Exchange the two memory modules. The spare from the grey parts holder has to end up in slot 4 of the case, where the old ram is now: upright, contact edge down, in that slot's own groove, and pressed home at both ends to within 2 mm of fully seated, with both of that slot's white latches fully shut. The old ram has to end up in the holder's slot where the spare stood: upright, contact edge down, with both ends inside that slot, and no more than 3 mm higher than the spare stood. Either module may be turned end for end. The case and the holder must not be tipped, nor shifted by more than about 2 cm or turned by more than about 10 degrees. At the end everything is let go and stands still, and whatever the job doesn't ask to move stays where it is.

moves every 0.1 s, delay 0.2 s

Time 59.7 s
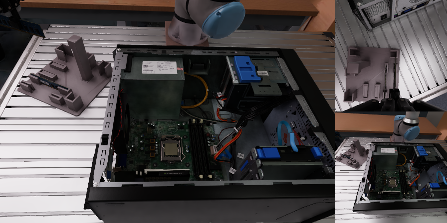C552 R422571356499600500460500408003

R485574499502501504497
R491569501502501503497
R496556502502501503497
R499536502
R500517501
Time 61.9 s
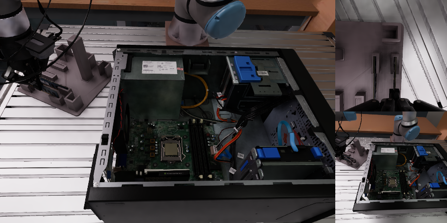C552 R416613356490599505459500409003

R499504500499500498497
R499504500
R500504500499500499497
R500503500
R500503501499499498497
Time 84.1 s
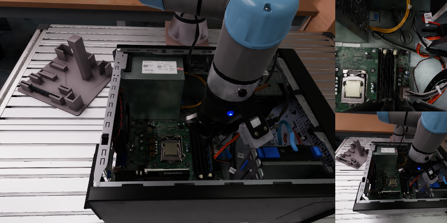C552 R527609314500600500600500504002

R499501503491500500498
hold
hold
hold
hold
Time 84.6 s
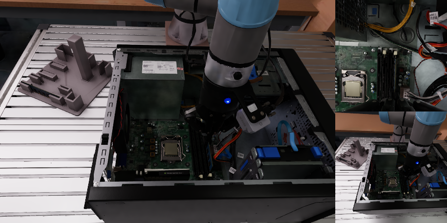C552 R527610315500599487600500504002

R501502500499500499498
R501502499497501499498
R501503500497501500498
R500503500497500500498
R500502500
R500502500
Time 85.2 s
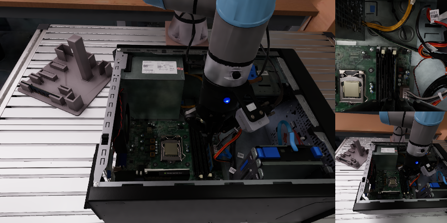C552 R527611315500599484600500503002

R500502500
R500502500
R500502501
R500501502
R500501502
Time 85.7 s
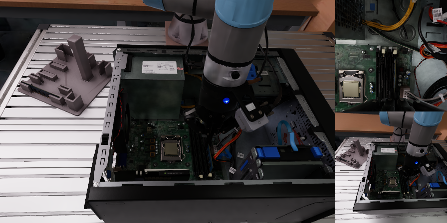C552 R527611315501599483600500503002

R500500502
R500500501501500500498
R500501500
R500501500503500500498
R500502500503500500497
R500502500503500501498
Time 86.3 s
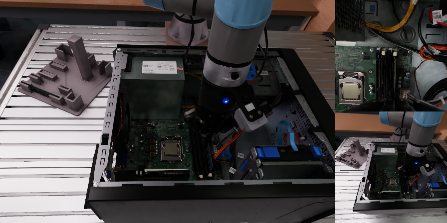C552 R527612316501599484600500503002

R500502500
R500502500
R500502500
R500502500
hold
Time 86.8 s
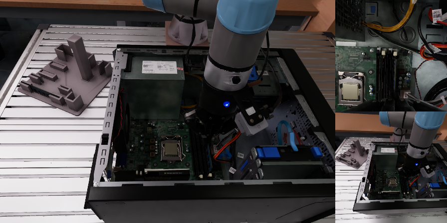C552 R527612316500599487600500504002

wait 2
R500501500
R500502500
R500502500
hold
R500502500
R500502500
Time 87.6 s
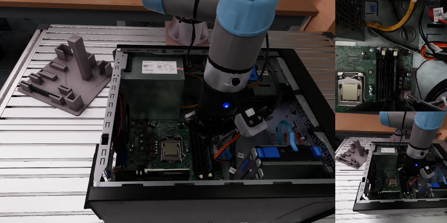C552 R527613315500599487600501503002

R500502500
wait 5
R500501500
R500502500
hold
hold
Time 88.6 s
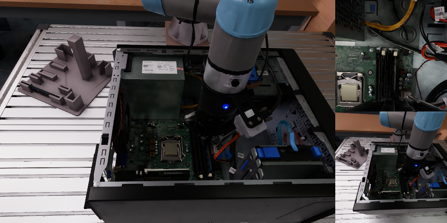C552 R527614315500599487600500503002

hold
hold
hold
R500501501
hold
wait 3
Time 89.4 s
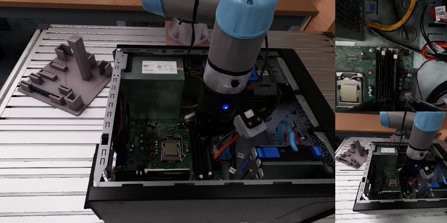C552 R527614315500599487600501503002

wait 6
R500502501
hold
hold
R500500500
hold
hold
hold
hold
R500500500500500500514
R500500500500500500510
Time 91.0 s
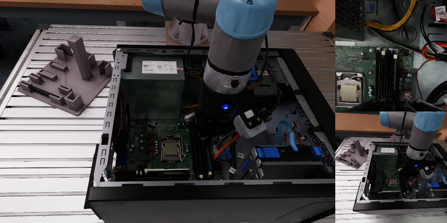C552 R527614315500599487600501503002

R500499499500500500510
hold
R500495499
R500493499
R500484499
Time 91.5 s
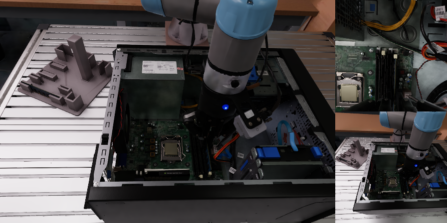C552 R527614315500599487600500503012

R500478499
R499464499503500500500
R499456500507500500500
R495447498509500500500
R492446498510500500500
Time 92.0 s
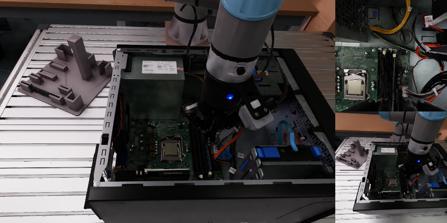C552 R527604316500600490600500503012

R485446495506500500500
R481447494
R475448493
R473449492
R475457493
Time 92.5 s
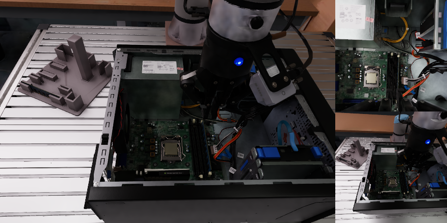C552 R520578314500600500600499503012

R480464494
R489480497
R495490498
R499498500
R499498500
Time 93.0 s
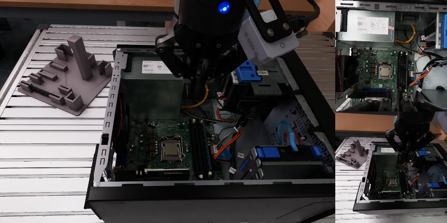C552 R513565311501600500600499503012

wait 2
R496499500500502501500
R487499501500507500500
R474500502500515500500
R460500504499523500500
R449500507500530500500
R439500512500536500500
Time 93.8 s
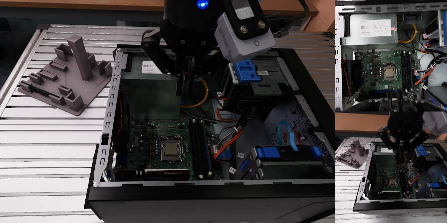C552 R506564312500600500600500491012

R432501517500541500500
R427501522500545500500
R424501528500547500500
R423501534500548500500
R425501539500548500500
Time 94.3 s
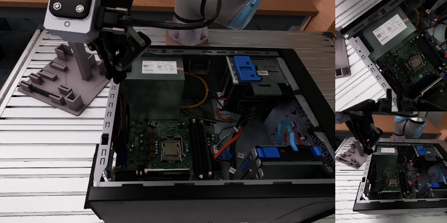C552 R477564319500600500576500435012

R428501542500548500500
R434501545500547499500
R440501546500544500500
R448501545500539500500
R456501541500534500500
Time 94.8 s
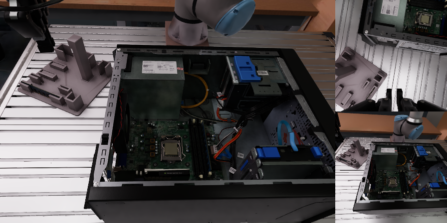C552 R441564340500600500502500400012

R465501535500528499500
R475501526499521499500
R485501516500513500500
R494501507500506500500
R499500502
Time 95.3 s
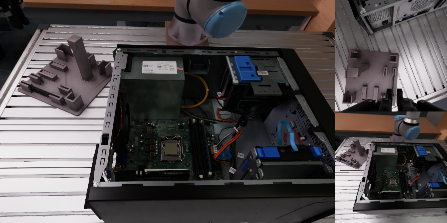C552 R425565355500600500461500408012

hold
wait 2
R496510499
R486536497
R477570497
R476594499
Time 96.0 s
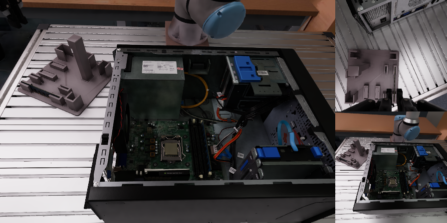C552 R423568355500600500460500408012

R482599502
R490588505
R496560505
R499528503
R500508501
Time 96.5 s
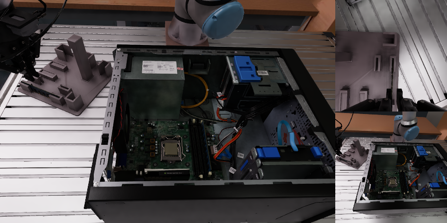C552 R416608356500600500460500408012

hold
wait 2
R501505500
R501509500
R500514500
R500516500
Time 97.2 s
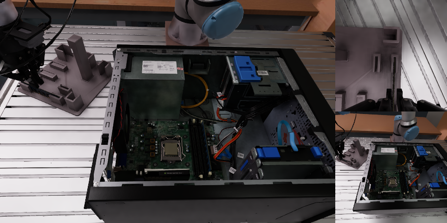C552 R416611356500600500460500408012

R500511500
R501508500
R500508500
R500509500
R500507500
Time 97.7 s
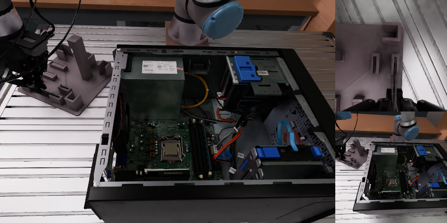C552 R416616356500600500460500408012

R501503500500500500488
R501502500500500500488
R500501500500500500488
R500500500
hold
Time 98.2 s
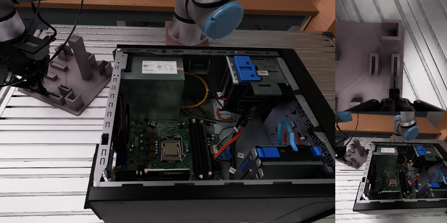C552 R416617356500600500460500408003

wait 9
R500498500
R500497500
R500494499
R499491499
R499487499
R499484500
R499480500
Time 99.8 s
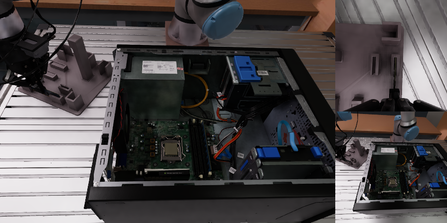C552 R416615356501600500460501408003

R499476499
R499484499
R499492499
hold
hold
